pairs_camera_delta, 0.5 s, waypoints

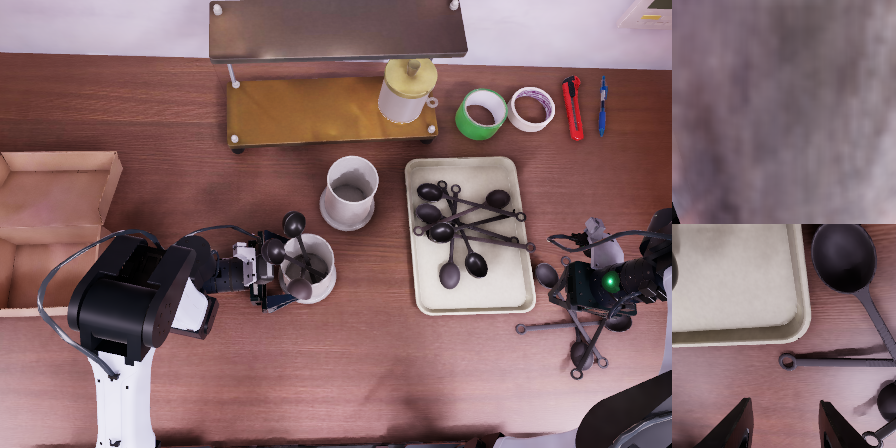R 367 120 771, -26 31 92, 96 20 21, 34. L -58 79 824, 99 -6 12, 9 96 -28, 84. Camera 864, 5 -29 -96

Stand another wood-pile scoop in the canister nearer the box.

R: position x=+123 y=+22 z=+18 rotation rx=-17.1 ry=+13.6 rz=+21.9 grip=-1 | L: position x=+0 y=+0 z=+0 grip=-14
